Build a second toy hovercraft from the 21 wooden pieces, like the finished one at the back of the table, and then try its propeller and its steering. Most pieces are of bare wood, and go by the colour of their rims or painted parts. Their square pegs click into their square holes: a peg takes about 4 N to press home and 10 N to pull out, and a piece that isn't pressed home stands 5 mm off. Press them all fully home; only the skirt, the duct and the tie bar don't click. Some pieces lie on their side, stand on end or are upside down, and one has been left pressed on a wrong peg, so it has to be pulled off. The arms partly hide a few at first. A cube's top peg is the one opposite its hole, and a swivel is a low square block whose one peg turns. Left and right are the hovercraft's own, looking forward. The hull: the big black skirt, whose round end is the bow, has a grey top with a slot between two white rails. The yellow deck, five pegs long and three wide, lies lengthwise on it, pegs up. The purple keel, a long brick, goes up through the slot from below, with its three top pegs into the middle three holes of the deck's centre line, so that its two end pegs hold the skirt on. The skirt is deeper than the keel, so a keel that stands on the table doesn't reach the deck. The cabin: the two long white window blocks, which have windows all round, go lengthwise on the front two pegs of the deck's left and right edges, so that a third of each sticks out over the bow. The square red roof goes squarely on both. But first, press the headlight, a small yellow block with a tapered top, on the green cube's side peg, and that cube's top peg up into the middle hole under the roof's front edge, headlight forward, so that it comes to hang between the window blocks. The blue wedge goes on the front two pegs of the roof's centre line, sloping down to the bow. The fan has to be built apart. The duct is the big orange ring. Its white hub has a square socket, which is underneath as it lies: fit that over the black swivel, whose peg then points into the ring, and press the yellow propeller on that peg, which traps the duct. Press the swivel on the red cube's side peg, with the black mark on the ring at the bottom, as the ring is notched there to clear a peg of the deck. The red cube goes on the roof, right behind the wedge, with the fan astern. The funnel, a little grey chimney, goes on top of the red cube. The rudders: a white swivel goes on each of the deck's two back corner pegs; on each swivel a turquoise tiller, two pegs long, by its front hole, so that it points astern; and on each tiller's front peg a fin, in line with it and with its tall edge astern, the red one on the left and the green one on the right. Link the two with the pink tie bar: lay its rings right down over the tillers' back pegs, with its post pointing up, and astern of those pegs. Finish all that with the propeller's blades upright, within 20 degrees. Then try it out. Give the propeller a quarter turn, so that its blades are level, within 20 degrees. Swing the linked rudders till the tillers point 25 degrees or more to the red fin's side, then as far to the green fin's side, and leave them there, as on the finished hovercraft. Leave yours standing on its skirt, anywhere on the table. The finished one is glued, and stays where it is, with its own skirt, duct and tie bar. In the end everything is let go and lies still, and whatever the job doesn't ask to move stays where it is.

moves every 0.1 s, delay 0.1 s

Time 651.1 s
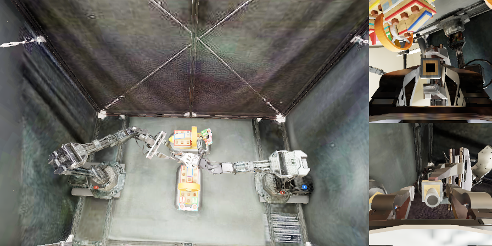C564 R486749327416535542460408498040 L487748325584535458449525418030

R501501500500500500460
R501501500500500500471
R501502500500500500471
R501501500500500500471
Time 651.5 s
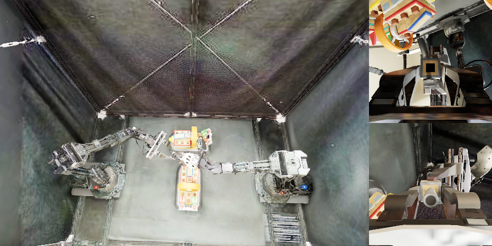C564 R486749327416535542461408498030 L487748325584535458449525418030

hold
hold
hold
hold
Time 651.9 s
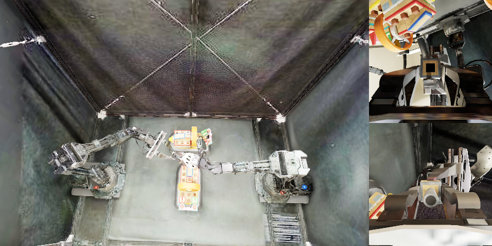C564 R486749327416535542461408498030 L487748325584535458449525418030

hold
L500500499500500500514
L500500499500500500512
L500500499500500500510
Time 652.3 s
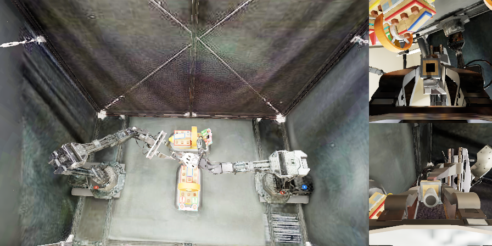C564 R486749327416535542461408498030 L487748326584535458449525418040

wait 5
R500498500
hold
R500498499
hold
R503494492499498501490 L488495506
R507489485499496502490 L476489514
R509488481498496502490 L470488518
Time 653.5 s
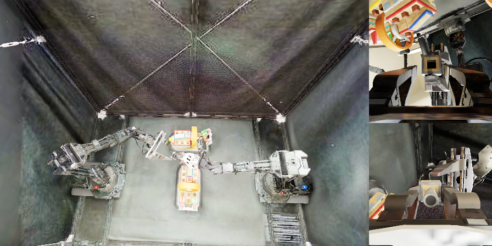C564 R487748326416535541461408499030 L484746326584534458448526418041

R498488475496492503490 L467489521
R488489473494489503490 L465489519
R481490471494487504490 L464487519500501501500
R484488479495490504490 L473492515
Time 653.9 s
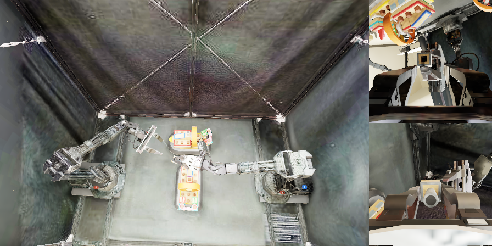C564 R486745319411535530464407501030 L472741332584534458448525418041

R482490475495488503490 L475497499502505505500
R478491470493485502490 L472500484503510509500
R480492473494487502490 L476500484503510508500
R483493473493486500490 L482506479504511509500
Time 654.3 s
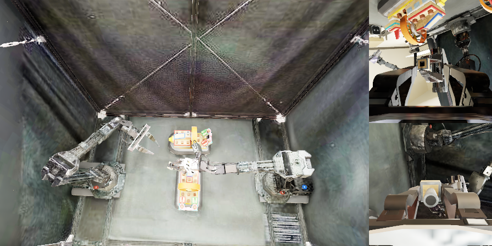C564 R481742310407534514466406502030 L463740328577541451439523424041

R483495471492485499490 L487511473504512511500
R486495475493487499490 L491510475504511509500
R489496476493487497490 L489511472505512510500
R490498473493485494490 L485514470506513511500
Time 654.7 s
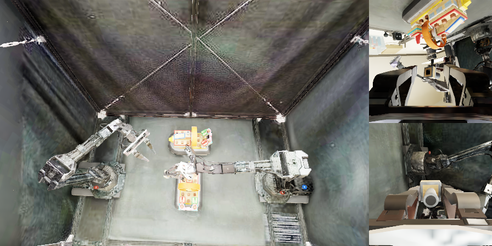C564 R477741300407537495463407506030 L460744320565551444428519433041

R492498480496488495490 L488511476505511509500
R495502479496488493490 L484513476506512510500
R497503477494487491490 L480516474508513513500
R497502483496490493490 L484512480506511510500
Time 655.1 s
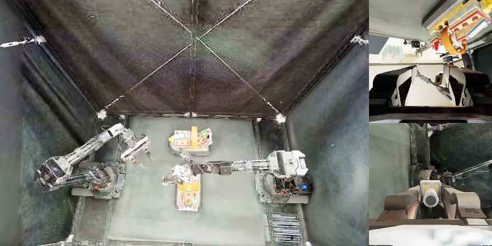C564 R477743291413545478453412505030 L454747310550563441417514446041

R501504485496490491490 L482514481507511510500
R504506484496489487490 L477516482509512511500
R509509486496489483490 L471518479512515513500
R512512488497490481490 L469518481514515513500
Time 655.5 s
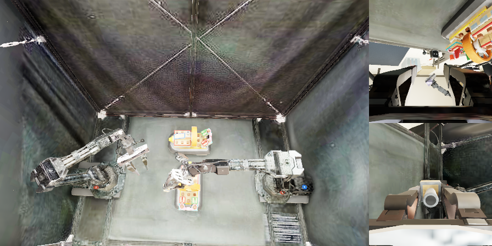C564 R479746285425556465439420501030 L448751303533574442409509460041

R514513494498492480490 L469517486516514512500
R516512498500494479490 L469517490517514512500
R519512504501497478490 L469515496518514511500
R520511507502498478490 L470515500518513510500
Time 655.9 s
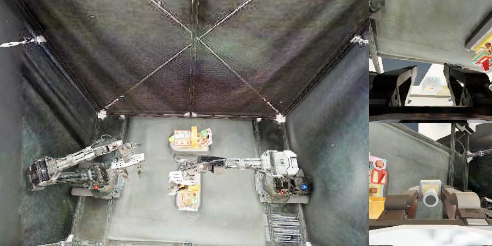C564 R486751284446574460421439496030 L437755298514588454403503477041

R520510511503500479490 L472512505519512508500
R521509514504502479490 L474511508520512507500
R522507517505504479490 L477508513522511505500
R522505518506505479490 L479507515522511504500
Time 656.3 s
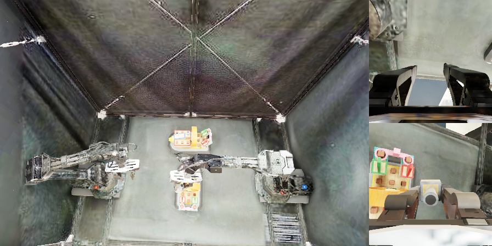C564 R495755288467588465407463494030 L428758299503596474400500491041

R522504520507506480490 L483504518523510501500
R522503522507507480490 L486502521523510499500
R522505523508509481490 L493502516516507500500
R521507523508510482490 L497503509508503501500
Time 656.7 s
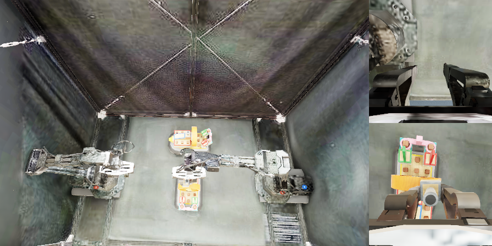C564 R503757296488596476401487500030 L423758303503600496400503503041

R513504516506507488490 L500504506504500502500
R505509508503503494490 L500504505502499503500
R500513503 L500504504502500503500
R499516501 L500504504502500503500
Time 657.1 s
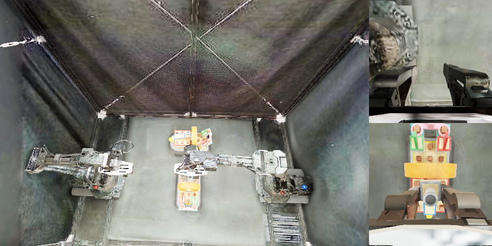C564 R506760300496598482400497504030 L423758304503600498400503503041

R500516500 L500503503
R501515500 L500502502
R501513501500501499490
R501513501
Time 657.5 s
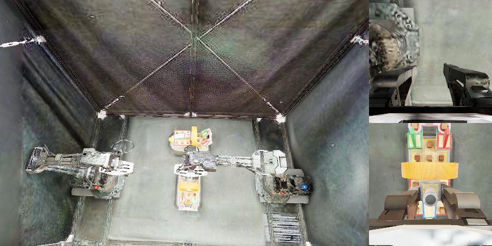C564 R506764300496598482400497505030 L423759305501600499400501503041

R500512501
R500509500
R501507501
R501504502
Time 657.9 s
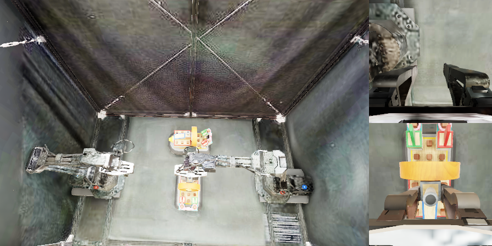C564 R506766300496598482400497505030 L423759305501600500400501503041

R501504502
R500503503
R501504502
R500503502
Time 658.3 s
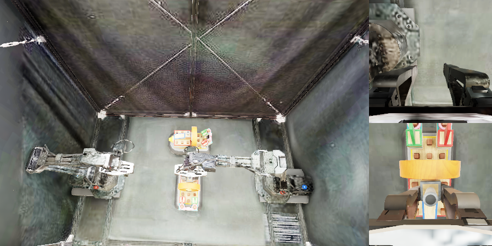C564 R506766301496598482400497505030 L423759305500600500400500503041

R500502501
R500502500
R501503500
R500502501
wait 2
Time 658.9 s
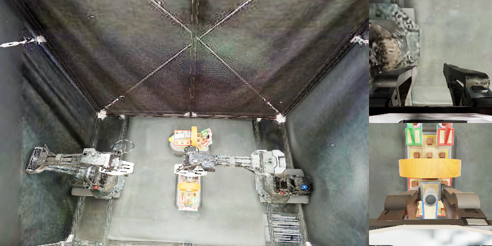C564 R506767301497598482400498506030 L423759305500600500400500503041

hold
hold
R501500501
R501500501500501500490
R501499501
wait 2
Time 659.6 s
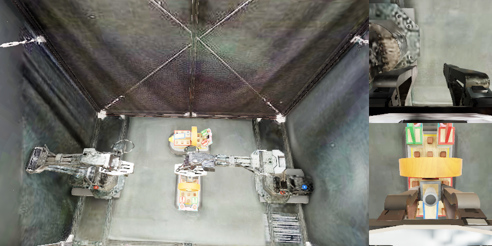C564 R507767301497598482400498506030 L423759305500600500400500503041

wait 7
R500498501
hold
R500500500
R500501501500500499490
R500503500
R500505500
R500507500
R500508500500500498490
R500507500
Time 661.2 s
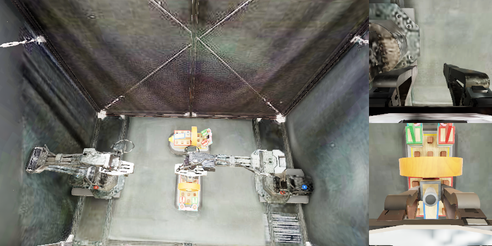C564 R507768301497598482400498506030 L423759305500600500400500503041

R500506500
R499506500
R499506500
R499506500
R499503500
R498502500
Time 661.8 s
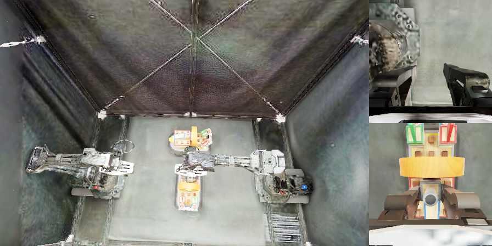C564 R507769301498598482400499506030 L423759305500600500400500503041

R499502500
hold
R500503500
R500503499
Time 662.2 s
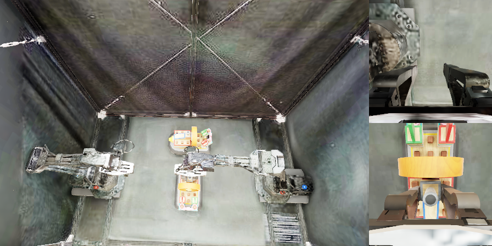C564 R507769301498598482400500507030 L423759305500600500400500503041

R501502499
R501501500
hold
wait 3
R501502500
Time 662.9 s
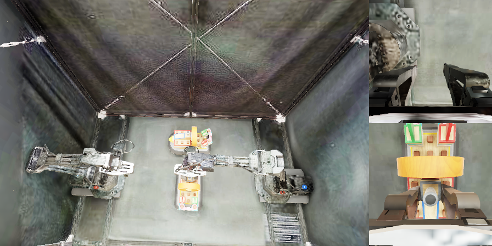C564 R507770301499598482400500507030 L423759305500600500400500503041

hold
R500504500
R500507500
R501509500500500498490
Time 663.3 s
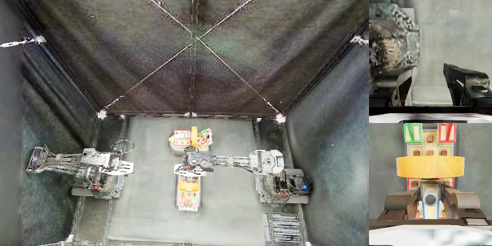C564 R507771301498598482400499507030 L423759305500600500400500503041

R502510500
R502511500
R503511500500500497490
R503512500500500497490
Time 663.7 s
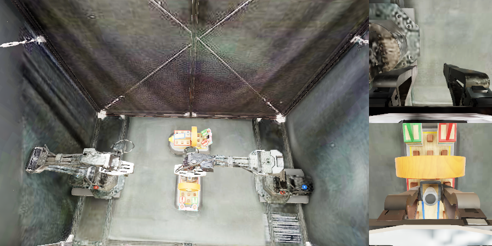C564 R507771301498598482400500507030 L423759305500600500400500503041

R504514500500499496490
R503514500500499496490
R503514500500499496490
R502510500500500497490
R501506500500500498490
R501503500500500499490
R500500500500500500490
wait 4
R500500500500500500516
R500500499500499500516
R500500500500500500514
hold
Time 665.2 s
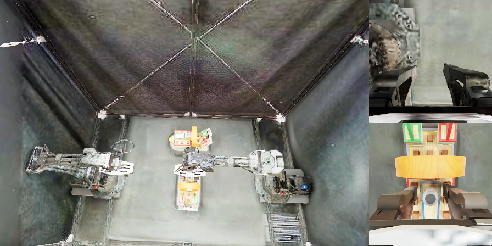C564 R507771301498598482400500507044 L423759305500600500400500503041

hold
hold
R500485501 L512494503504500501460
R500470503 L524487506508500503460
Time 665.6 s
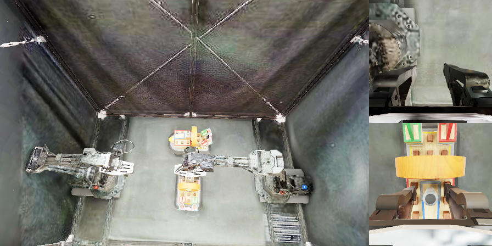C564 R507771301499598482400500507045 L423759305500600501400500503028

R498461504 L529484507509501503473
R498456505 L534483505509501502493
R499451507 L537483504510500502500
R500448508501501503500 L539483502511500502500
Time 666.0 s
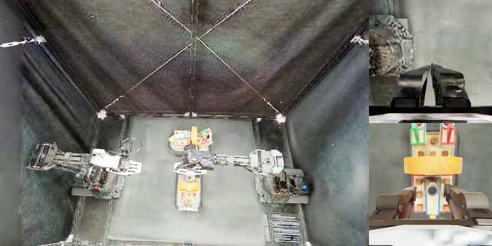C564 R507760302502598482400503506045 L434754307494599512400494504000

R499458506501500503500 L528487502508500501500
R509462504501501503500 L529489500508500500500
R519463501502501503500 L533490499509500500500
R526458501502501504500 L539490497511501500500
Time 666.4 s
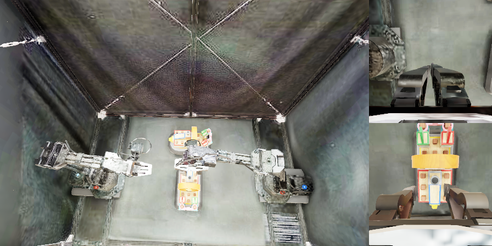C564 R510749304501599483400502506045 L445751308491597522401490504000

R520470501 L528491498508500499500
R525480499502500501500 L528492496508500498500
R533485497 L532493494509500498500
R540484495503500501500 L538494492510501498500
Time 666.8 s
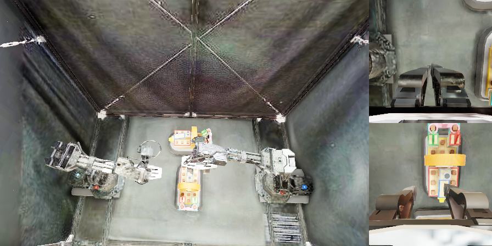C564 R519742304501599485400502506045 L456750306490594533401488504000

R530488496 L528494494507500498500
R530492496 L527495493508500497500
R534495494502500501500 L531496490509500496500
R540494493503500501500 L536497486510501496500
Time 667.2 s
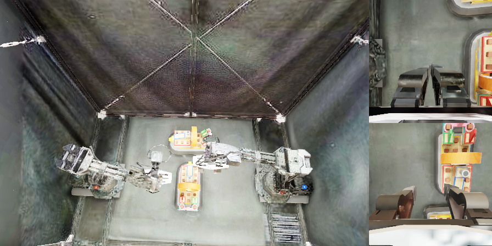C564 R531739303500599487400501507045 L466751303490590543401488504000

R530496493 L527495490507500497500
R530500494502499501500 L525497489507500496500
R534503494502499500500 L528499487509500495500
R539504493503499501500 L532501482510501495500
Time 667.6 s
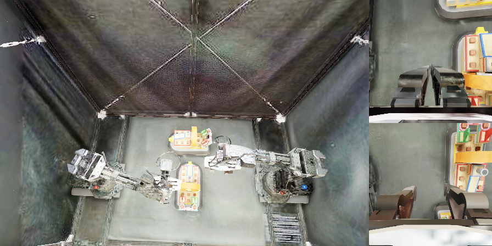C564 R543738302499599489400500507045 L476753299492585552401488503000

R528504494 L524498487507501496500
R528507495502499500500 L523499487507500495500
R532510495 L525501484508500494500
R538512495502498499500 L528503480509501493500
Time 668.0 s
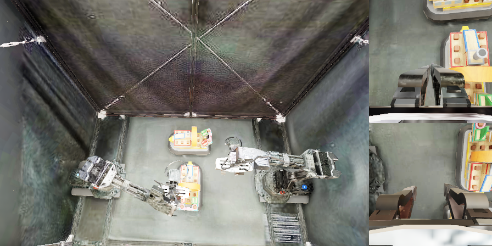C564 R555740301499600492400499507045 L485756294494579561401490503000

R528509496 L520499484506501494500
R527512496502498499500 L519501483506501494500
R530516496502498499500 L521503482508500493500
R536518496503498499500 L524505477509501492500
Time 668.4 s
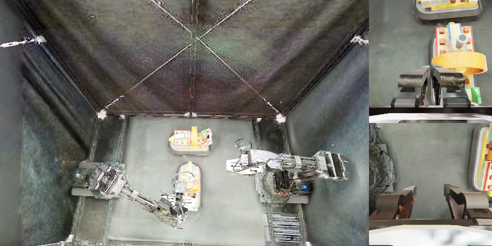C564 R567744301499600494400499506045 L493761287498573568400493504000

R526514497 L517500482506501493500
R525516497 L512501494503501494500
R527520498502499499500 L509502505502500495500
R529521498 L509504509502500495500
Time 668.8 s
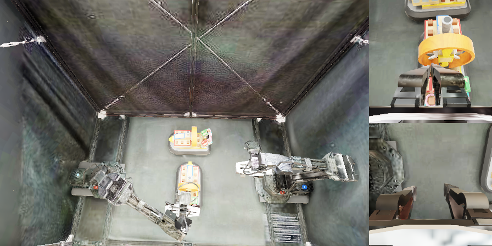C564 R577749301498600496400499505045 L498766282503569573400497507000

R524518498 L506504511502499496500
R519517499501499499500 L504498509501499497500
R515515499 L502494509
R512513500 L502491508
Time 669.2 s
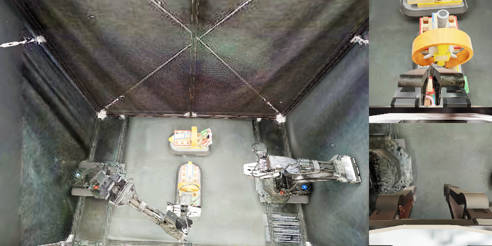C564 R585754301497600498400497505045 L499769283504567574400498508000

R509511499501499498500 L502491508
R507510500 L501490508
R506509500 L501490507
R506508499 L501491506
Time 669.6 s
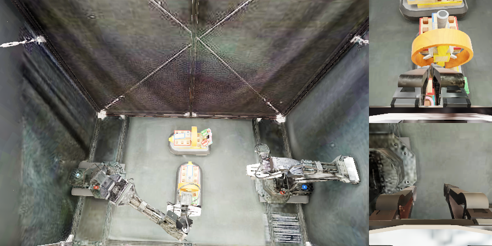C564 R589757301497600498400497504045 L499770284504567574400498507000

R506508500501499498500 L500490504
R506508500 L500492502
R503506500 L500494500
R500504499 L500497500
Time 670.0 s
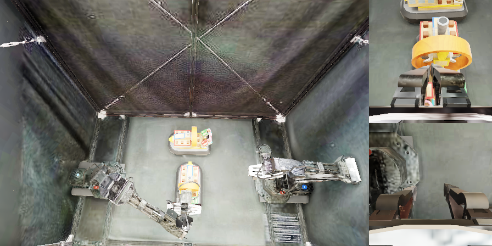C564 R591758301497600499400497504045 L499768285504567574400499506000

R499503499
R499503499
R499503500
R498502500
